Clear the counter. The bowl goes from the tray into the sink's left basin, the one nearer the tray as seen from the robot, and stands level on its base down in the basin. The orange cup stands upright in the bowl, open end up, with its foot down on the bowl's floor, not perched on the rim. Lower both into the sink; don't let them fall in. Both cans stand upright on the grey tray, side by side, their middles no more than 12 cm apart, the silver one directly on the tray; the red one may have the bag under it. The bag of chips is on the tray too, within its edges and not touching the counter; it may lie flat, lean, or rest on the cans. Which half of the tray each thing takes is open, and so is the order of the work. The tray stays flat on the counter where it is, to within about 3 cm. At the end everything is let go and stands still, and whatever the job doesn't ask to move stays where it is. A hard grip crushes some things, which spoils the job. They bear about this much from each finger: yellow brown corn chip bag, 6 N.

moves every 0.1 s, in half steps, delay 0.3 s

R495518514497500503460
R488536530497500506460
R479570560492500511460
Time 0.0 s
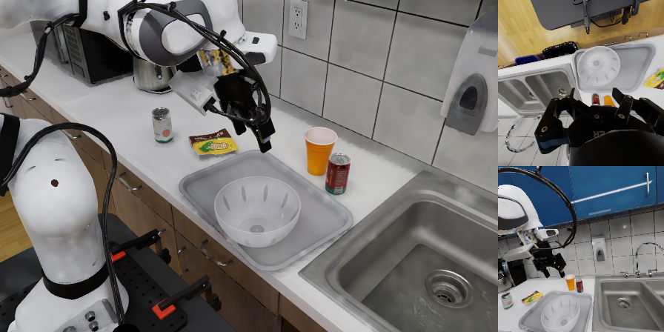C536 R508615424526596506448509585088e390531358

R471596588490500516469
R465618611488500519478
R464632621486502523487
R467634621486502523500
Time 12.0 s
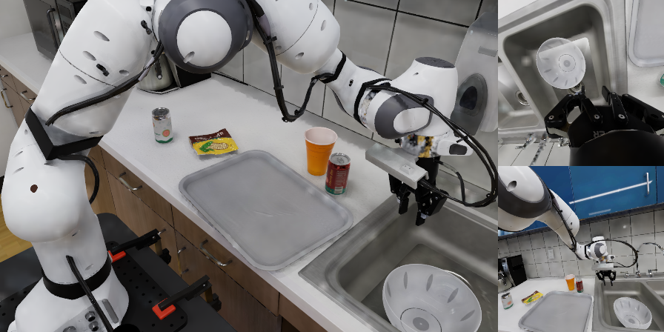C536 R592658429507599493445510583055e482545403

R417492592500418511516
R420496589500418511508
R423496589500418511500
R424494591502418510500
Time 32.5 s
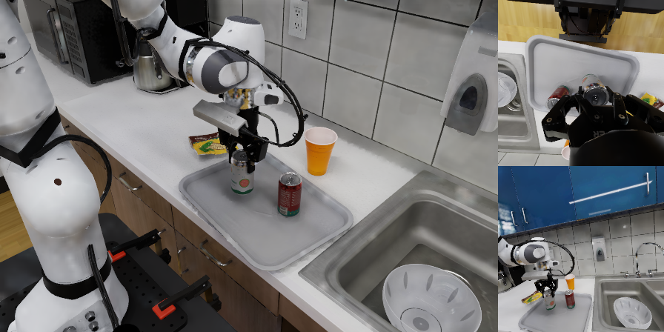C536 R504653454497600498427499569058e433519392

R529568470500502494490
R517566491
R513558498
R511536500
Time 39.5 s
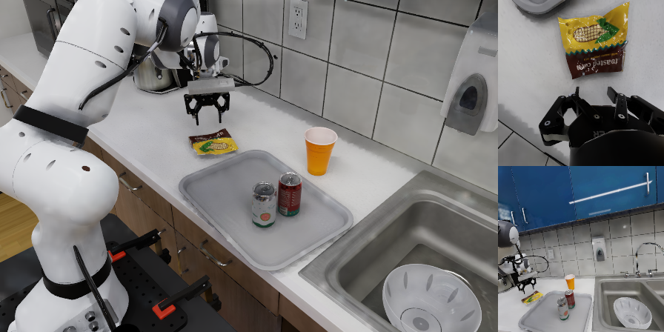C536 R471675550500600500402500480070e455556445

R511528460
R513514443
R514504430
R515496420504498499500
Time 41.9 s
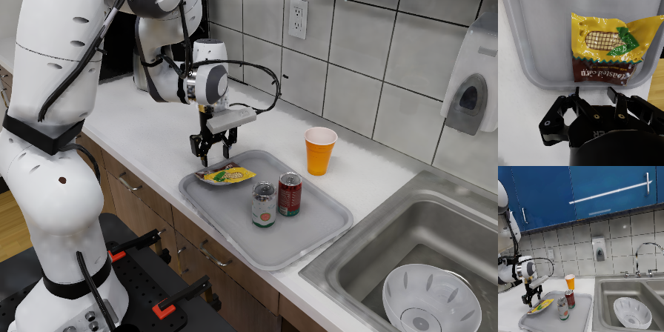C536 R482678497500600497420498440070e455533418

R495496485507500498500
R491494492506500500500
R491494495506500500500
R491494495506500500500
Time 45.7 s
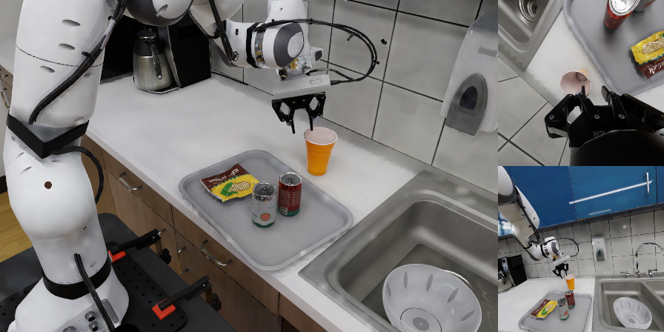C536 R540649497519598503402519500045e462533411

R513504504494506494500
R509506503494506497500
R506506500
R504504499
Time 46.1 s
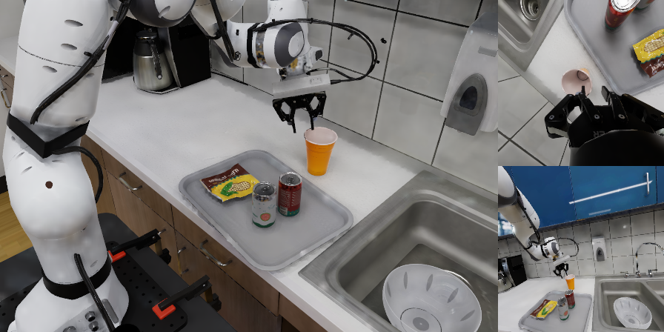C536 R541649498521598502402521501045e463534412

hold
hold
hold
hold
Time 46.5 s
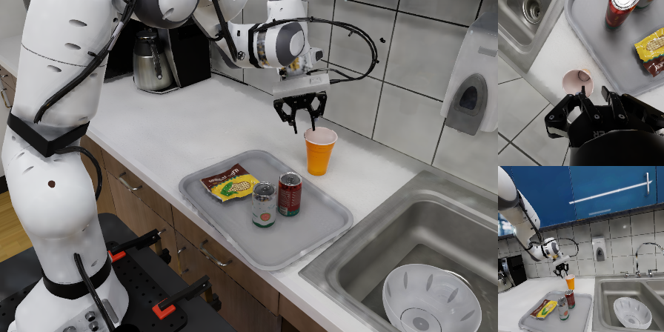C536 R542650499521598500402521502045e463535413

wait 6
R501514499
R504532499
R508550500
R514562500
R516558504
R516546510
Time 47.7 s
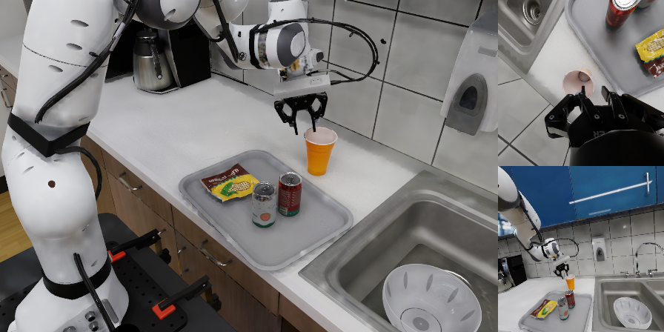C536 R542652498521598498402521502045e465536414

R513528512506500497460
R512514514506500497460
R510506513506500497460
R510502513506500497467
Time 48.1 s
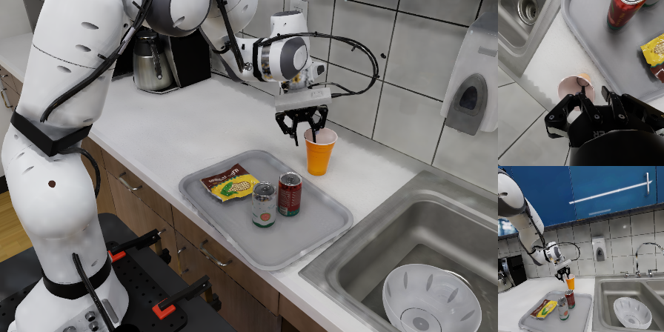C536 R543660497520598497402520502042e467538415

R510502513506500497476
R509504511504500499485
R507504510504500499491
R504504507503500500492
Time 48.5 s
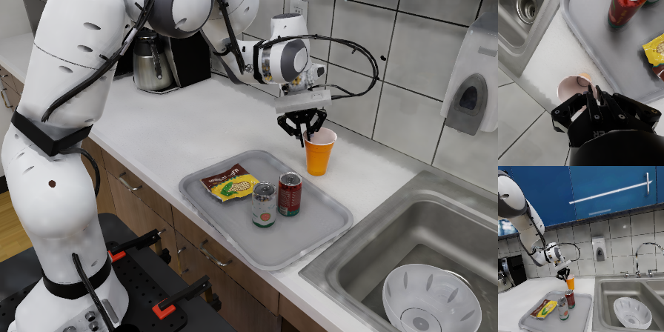C536 R543660497520598498402520502012e467539416

R504486504503500500492
R501468501
R500450500
R494434497
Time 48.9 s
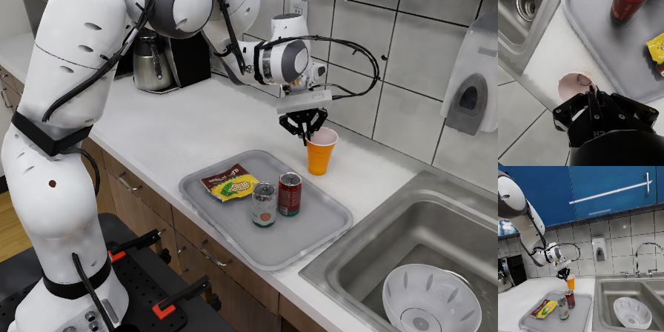C536 R545660498521598500402521502008e468539416

R489436492
R484442488496498504492
R481460485494498506492
R481474485496496507492
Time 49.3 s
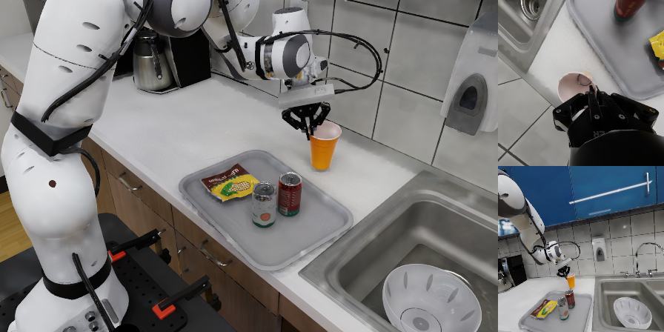C536 R547654500523597502403523504008e467538415

R480484486496496507492
R483488486496496507492
R483488486496496507492
R483488486496496507492
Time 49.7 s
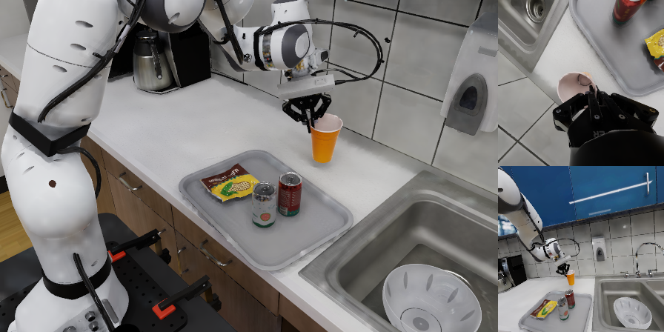C536 R547651500524597501403524504008e465536415

R486488489497496506492
R490490490
R496494493
R498500493
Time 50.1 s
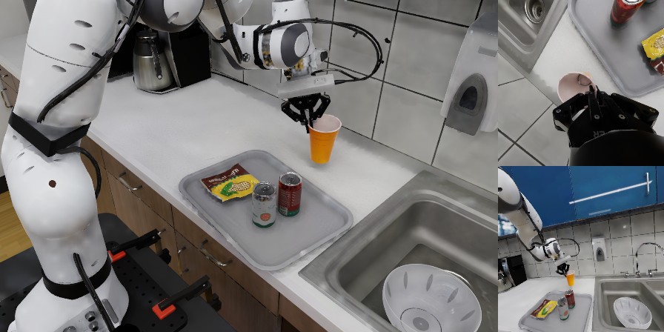C536 R545650499521598500402521503008e465536414

R497504494
R497504497
R496504499
hold
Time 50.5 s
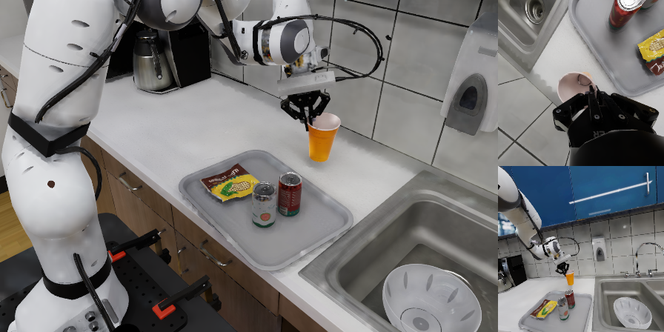C536 R545649498521598500402521502008e464535414

hold
hold
hold
hold
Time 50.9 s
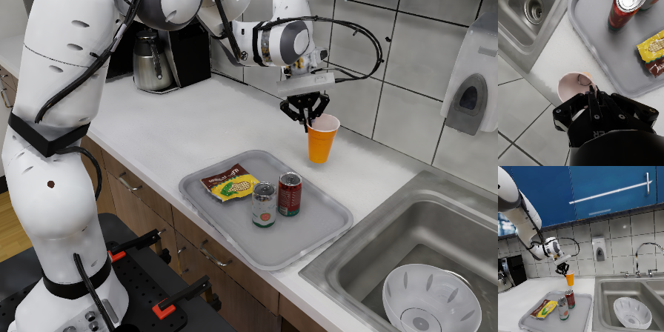C536 R544649498520598499402520502008e464535413

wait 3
R514500480501506499492
R525500460501512499492
R546500417501522499492
R563500386501530499492
R577500360501538499492
R579498349501542499492
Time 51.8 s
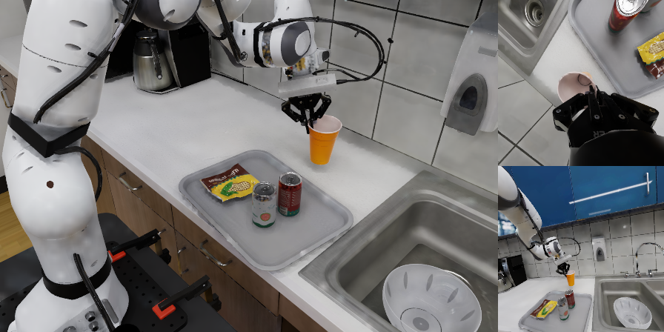C536 R546649495520598499402520504008e464535412

R579498346501544499492
R576498349501544499492
R574498351501544499492
R575500353501542499492
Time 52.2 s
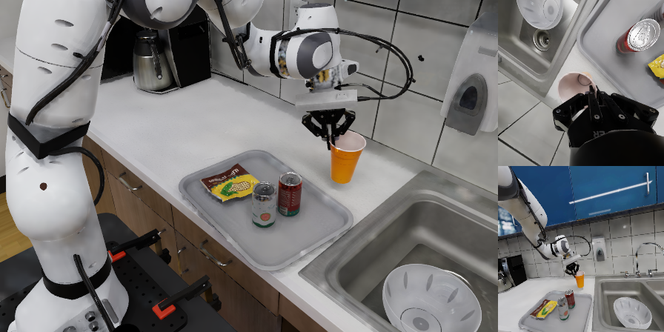C536 R560649470520598495405520524008e465533406

R576500354500542500492
R579502354499544499492
R582500357499544499492
R588500360500544500492
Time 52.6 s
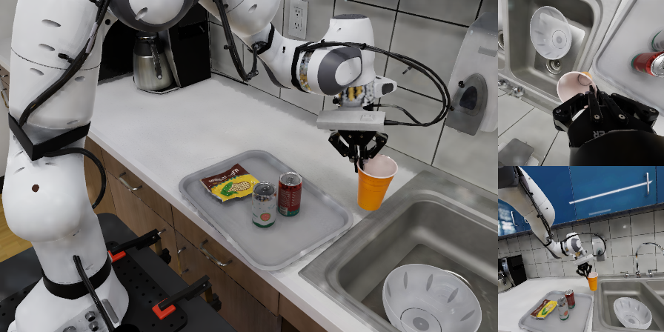C536 R572649445518598491412520543008e467532400

R594512362500544500492
R595524361499544501492
R588562377497540503492
R583594394499536504492
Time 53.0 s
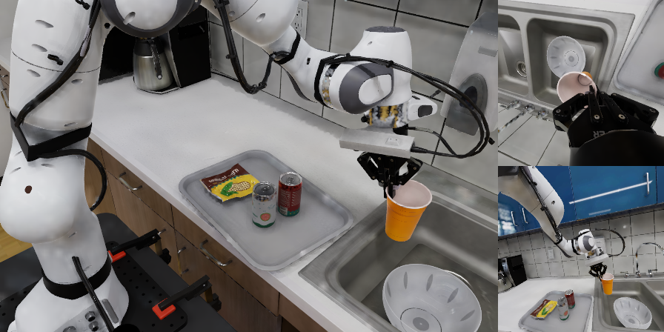C536 R583648421518598488424521561008e470533395

R565632432499526504492
R556656462499518501492
R544662489497510500492
R535656504497506500492
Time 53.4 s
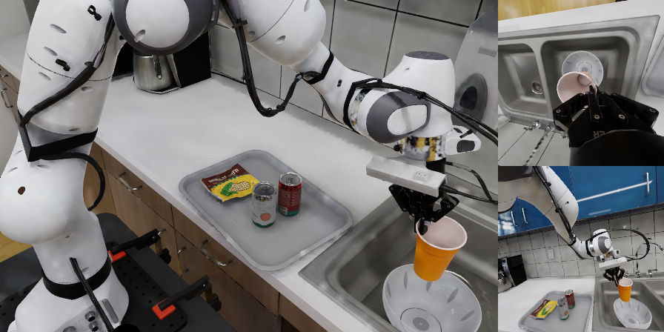C536 R592657401514598486435520573008e478539393

R533628506
R531604505
R531574502496504496492
R528556502496502496492
